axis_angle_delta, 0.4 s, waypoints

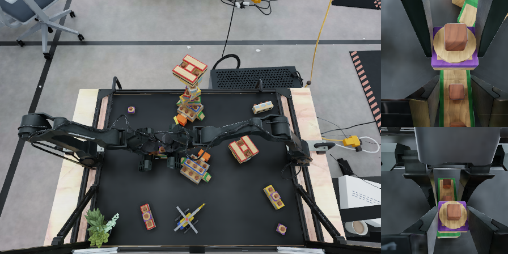R 21 138 77, 1 77 -63, 100 -1 1, 31. L 18 165 32, 0 -64 -77, -100 0 1, 31. Camera -295 17 1010, 41 0 -91, 0 -100 0

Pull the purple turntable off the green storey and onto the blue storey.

right position: 0.0 0.0 0.0; rotation: 0.75 -0.02 0.66 0.2; gripper: 0.0
left position: 0.1 0.0 0.3; rotation: -1.00 -0.07 0.03 1.7; gripper: 0.0
